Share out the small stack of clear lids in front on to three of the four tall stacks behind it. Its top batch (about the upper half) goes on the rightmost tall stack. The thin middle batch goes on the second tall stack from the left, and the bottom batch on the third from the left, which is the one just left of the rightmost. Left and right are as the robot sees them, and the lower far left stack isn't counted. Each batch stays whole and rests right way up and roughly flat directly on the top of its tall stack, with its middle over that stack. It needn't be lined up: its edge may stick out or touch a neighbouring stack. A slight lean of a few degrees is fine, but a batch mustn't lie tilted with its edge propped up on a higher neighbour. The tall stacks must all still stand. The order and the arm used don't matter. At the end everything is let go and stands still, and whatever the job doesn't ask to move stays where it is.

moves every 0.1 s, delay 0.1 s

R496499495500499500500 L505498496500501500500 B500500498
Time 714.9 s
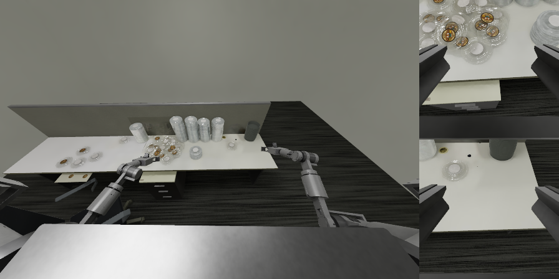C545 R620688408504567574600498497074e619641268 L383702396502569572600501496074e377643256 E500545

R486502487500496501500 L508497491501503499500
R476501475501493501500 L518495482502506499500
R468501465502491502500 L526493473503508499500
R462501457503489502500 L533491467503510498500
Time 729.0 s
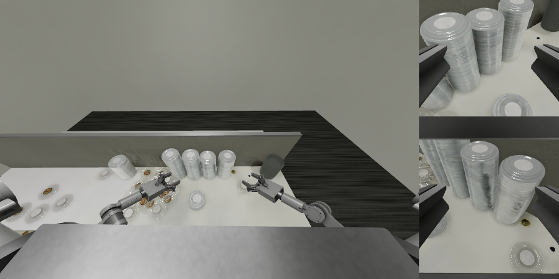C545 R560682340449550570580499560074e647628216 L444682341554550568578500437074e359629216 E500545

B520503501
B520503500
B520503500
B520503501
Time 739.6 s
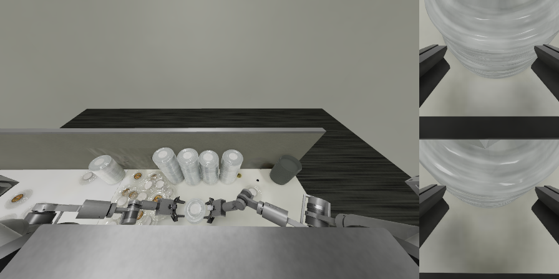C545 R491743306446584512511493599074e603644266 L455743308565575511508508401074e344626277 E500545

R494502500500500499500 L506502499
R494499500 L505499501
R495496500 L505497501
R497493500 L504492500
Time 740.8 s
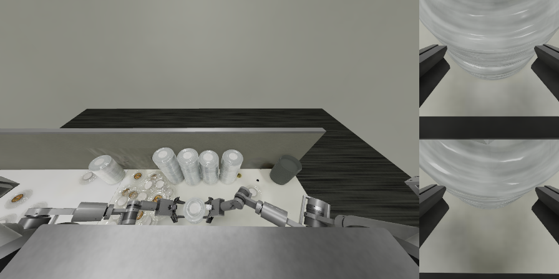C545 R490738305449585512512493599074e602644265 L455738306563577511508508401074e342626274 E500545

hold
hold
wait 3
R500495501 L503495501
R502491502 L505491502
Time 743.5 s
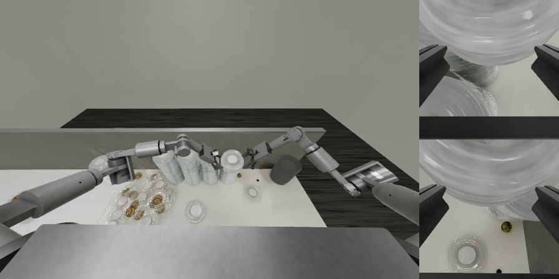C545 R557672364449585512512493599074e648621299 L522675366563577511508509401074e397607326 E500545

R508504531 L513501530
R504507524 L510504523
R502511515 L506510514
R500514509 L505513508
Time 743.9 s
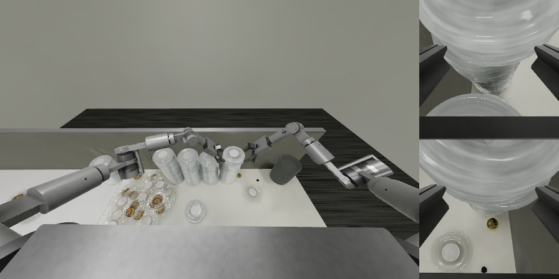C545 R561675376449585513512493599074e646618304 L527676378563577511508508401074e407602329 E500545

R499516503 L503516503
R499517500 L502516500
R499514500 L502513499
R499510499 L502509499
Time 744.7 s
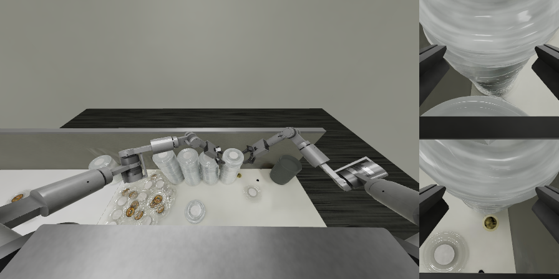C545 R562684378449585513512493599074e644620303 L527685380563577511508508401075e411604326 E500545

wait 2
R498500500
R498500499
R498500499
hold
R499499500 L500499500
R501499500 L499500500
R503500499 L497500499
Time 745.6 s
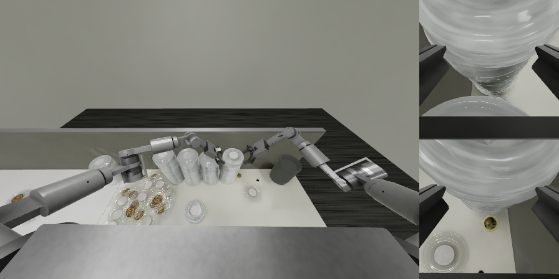C545 R562683378449585513513493599074e643621303 L527685380563577511508508401075e411604326 E500545

R505500499 L495500499
R506497499 L494497500
R506494499 L494494500
R504487500 L495487500
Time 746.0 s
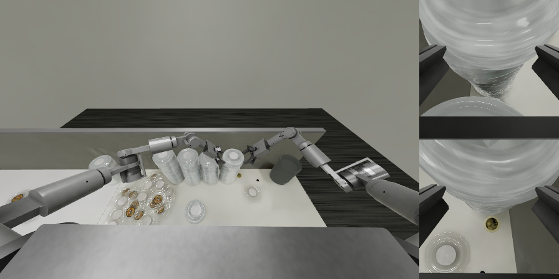C545 R562682377448584512512493599074e644620302 L527682379564576511508508401075e409605327 E500545

R503481500 L497481500
R502479495 L498479495
R502478489 L498479489
R503485476500499501500 L497485477500501499500
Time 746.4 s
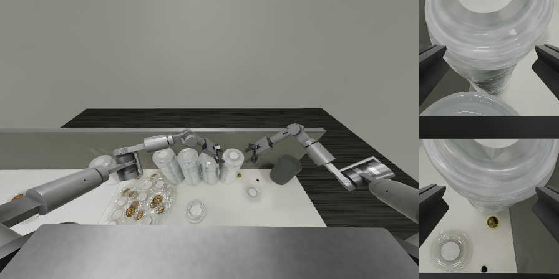C545 R563674375448585512512493599074e648619302 L526675376564576511508507401075e404604328 E500545

R504491466500498502500 L496491466
R506497455499498503500 L494498457500502500500
R506500448499499503500 L494501450500502499500
R502506449499499503500 L491507450499502499500
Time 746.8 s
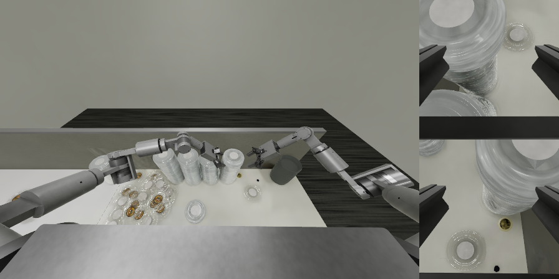C545 R564670359444582511510494599074e655620293 L525669361566574510507507400075e396609325 E500545

R497510453499498503500 L488511453
R485519460499499503500e499515467 L480519461499501499500
R476527466499499503500e488520471 L473527467499502499500
R465534472499499503500 L465536472
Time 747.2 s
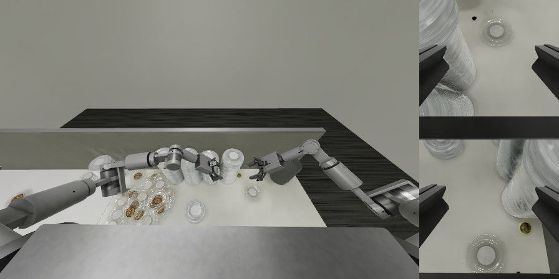C545 R560675342441580510509495599074e659625279 L518675342568573507505505400075e385618316 E500545

R458539477499499502500 L461540476499501500500
R456540478499498502500 L459543478499501499500
R456540478499498503500 L459543479
R456541478499499503500 L459542477499501500500
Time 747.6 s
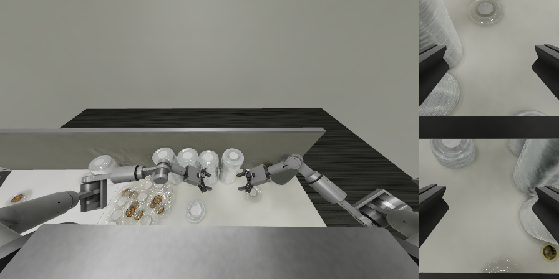C545 R545689333438578508507496600074e649632272 L503690334568573506503505400075e371624306 E500545

R455541478499499503500 L459542477498501500500
R455540478 L460542478498501499500
R455540478499499502500 L460542478
R455540478499498503500 L460541478e476498481
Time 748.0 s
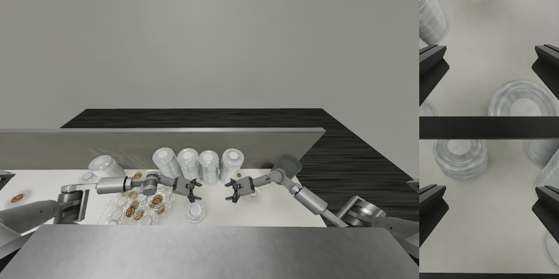C545 R523710323435575505505497600074e634640265 L484710324569572503501504400075e355625295 E500545

R455539478499499503500 L460541477499501499500
R455539478499499503500 L460541477
R455539478499499503500 L459541480498500500500e488489507
R461534481 L465535482
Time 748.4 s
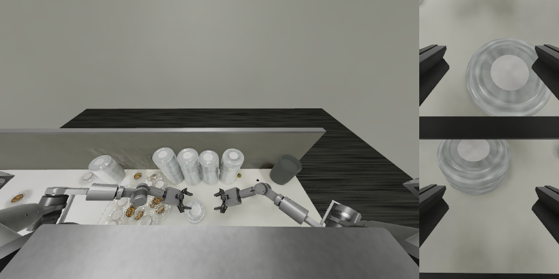C545 R505728314432573503503498600074e618644261 L467728313570571501498503400075e347621293 E500545

R466529483499500502500 L469530486498499500500
R476520489 L480520492e517481546
R484511493499500501500 L487512501e512492522
R493505497 L495505501
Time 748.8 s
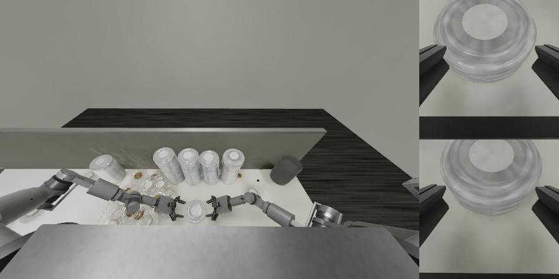C545 R492740307430571501502500600074e605644260 L455740307570571499499500400075e350615305 E500545

hold
hold
hold
R499503500 L500503500500500501500
R499506500 L500506501500500503500
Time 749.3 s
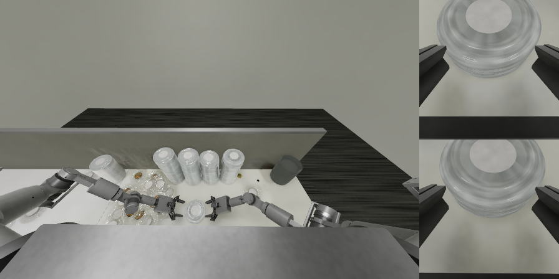C545 R491741307430571501501500600074e603644261 L454740308570572500498501400075e350615305 E500545

R499510500500502499500 L500510501500499507500
R498514500499503498500 L502511497498498508500
R497505499e500505500 L499507494498497506500e489531440
R498506499500502498500e503510498 L494513495500498511500e500531449
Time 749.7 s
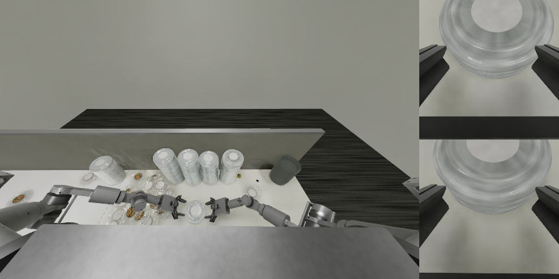C545 R490746307431572502504500600074e599643261 L456745309564577501500501400075e350623291 E500545

R500516498501503497500 L495518498500497516500
R499515497500504497500 L500514496500498516500
R498513497500504497500 L500513496499498515500
R497510498500503497500 L502510498500498512500
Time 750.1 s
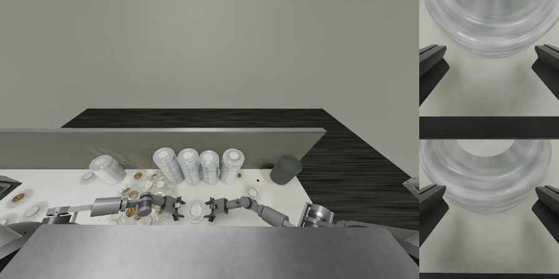C545 R490749308434575507509499600074e598644260 L453750308544590503505500400075e355632276 E500545

R496508498 L504507499500499509500
R495505499 L506503500500500505500
R494501500 L507501501
R495498501 L505499500
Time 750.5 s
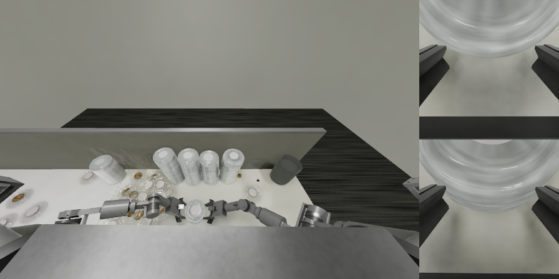C545 R489752306436576508512500599074e595643260 L454752307534594503507500400075e363636274 E500545

R496497501 L505497500
R497493500 L503492501
R499489500 L502488500
R500487500e512503502 L502488500
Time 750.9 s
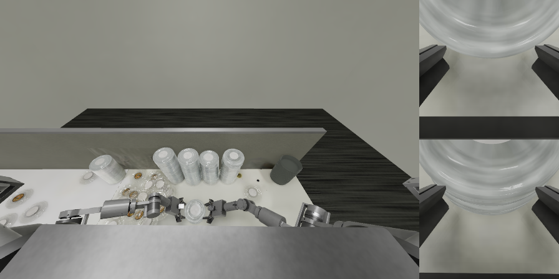C545 R488751306437577508512500599074e595643260 L453751307532595503507501400075e363636275 E500545

R500487500e512502502 L502487500
R500491500 L502490500
R499494500 L501495500
R499498500 L501498500
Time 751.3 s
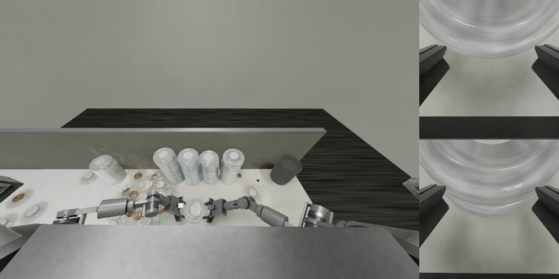C545 R488746306437577507512500599074e599644260 L453746307532595503507501400075e361635275 E500545

L502499501
L502499501
hold
hold
L502500500
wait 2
R499495500 L502496501
R499491500 L501491501
R497479502 L500479503
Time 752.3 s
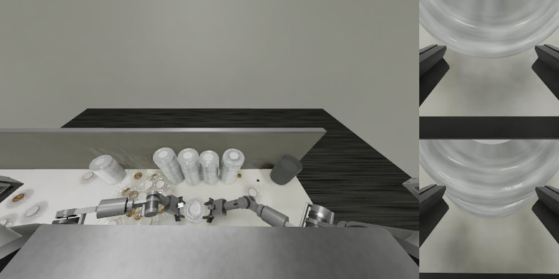C545 R488745306437577507512500599074e599644260 L453744307532595503507501400075e360635275 E500545

R496468503 L500468504
R495455506 L498455506
R493446508 L496445508
R492442510 L494441511
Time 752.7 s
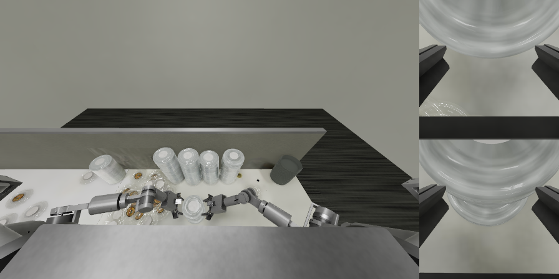C545 R487729308437577507512501599074e602644259 L452728309532595503507501400075e355632278 E500545

R490439512 L493440513
R489441516 L493442517e494492516
R489444519 L493444519e498493517
R488447523 L493448522
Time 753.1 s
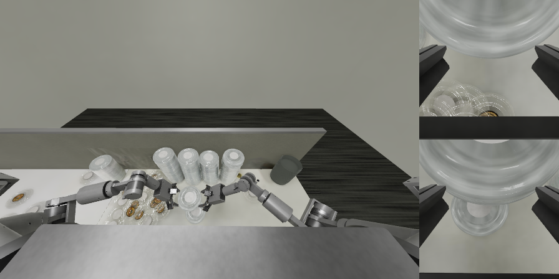C545 R483704314437578507512501599074e599643265 L448703315532595503507501400075e351627285 E500545

R488449526e485491538 L493451526
R488453532e486487543 L494454532
R488456537 L494457537
R489462543 L495463543e508486530
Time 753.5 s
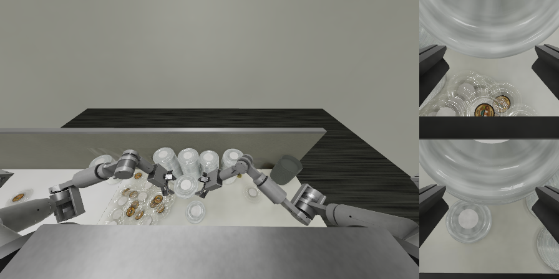C545 R479683327438578507512501599074e593638280 L444682328532595503507501400075e350621297 E500545

R489467547 L495468548e510487529
R490474550 L497476551
R491480553 L498481553
R492487550 L499488550
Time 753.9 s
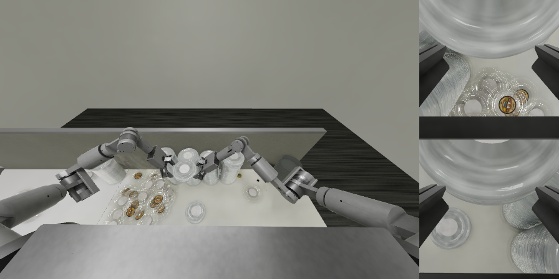C545 R476672348438578507512501599074e586629297 L441671348531595503507500400075e353614309 E500545

R494492546 L500493547
R495496540 L501497540
R496499535 L502500535
R497502527 L502504528
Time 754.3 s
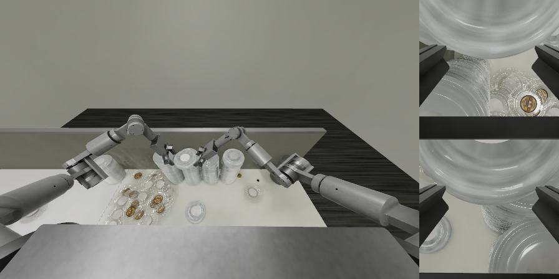C545 R474670366437578507512501599075e582620308 L440669367532595503508500400075e358608318 E500545

R497505522 L503506522
R498510514 L503511514
R498513508 L503514508
R498515503 L502516504
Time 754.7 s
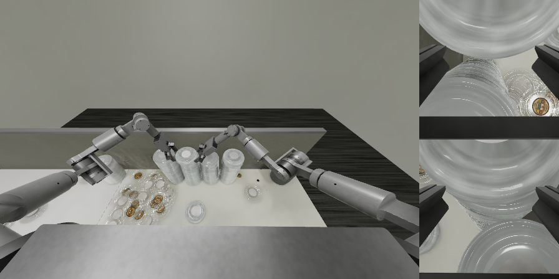C545 R474674375437577508512500599075e580616312 L440673376532595503508500400075e361607321 E500545

R498515500 L502516501
R498512499 L503513500
R498509499 L503510500e505508496
R499506499 L502506500
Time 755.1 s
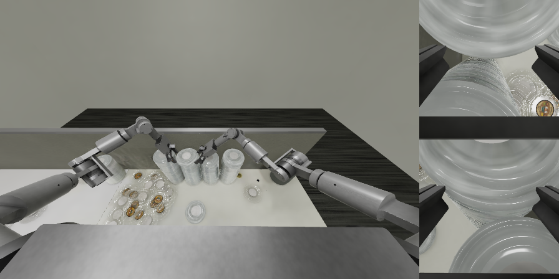C545 R474679376437577508512500599075e579616312 L439679376532595503508500400075e362609319 E500545

R498503499 L503503499
L503501499
R498499500 L503500500
L504500500
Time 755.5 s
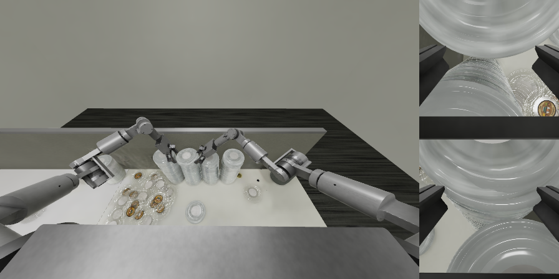C545 R474679376436577508512500599076e579616312 L439679377532595503508501400076e362610319 E500545

L504500500
L504500500
L504500500
R499500499 L503500500
R499499499 L503500500
R500499499 L502500500
R501500498 L501499500
R504500498 L497499499
R507500499 L494500499
R508497499 L493497499
R508494499 L493494499
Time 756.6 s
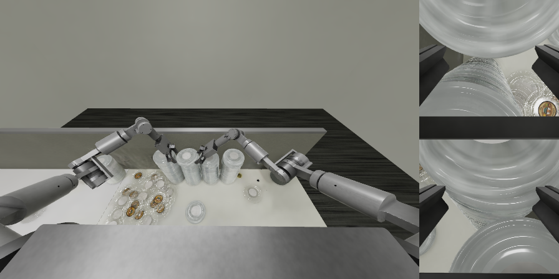C545 R475678375436576508512500599075e580617311 L440678376534594503506501400075e361610318 E500545

R506488499 L495487500
R504483498 L497482499
R503482490 L498481490
R503483483 L498482483500500498500
